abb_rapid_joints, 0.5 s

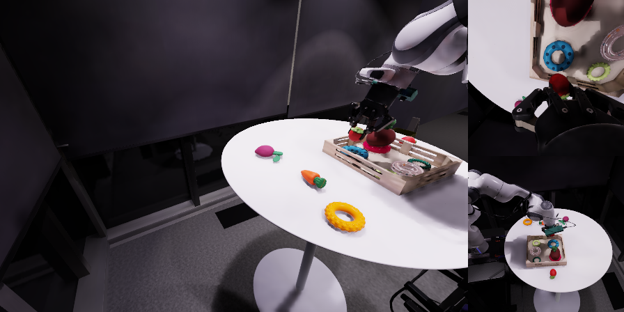R joints -36 18 25 -116 10 137 -112, 617 -94 110, 16 22 -96, -99 -3 -17, 39. Camera 275 565 378, 77 -40 -49, -47 -88 -3
MoveAbsJ [-36.5,17.9,24.7,-116.0,10.0,137.4,-111.9], vmax, fine, tool0;
g_MoveTo 38.6;

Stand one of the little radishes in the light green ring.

MoveAbsJ [-50.9,13.2,25.6,-126.9,39.4,121.9,-121.6], vmax, fine, tool0;
g_MoveTo 0.3;
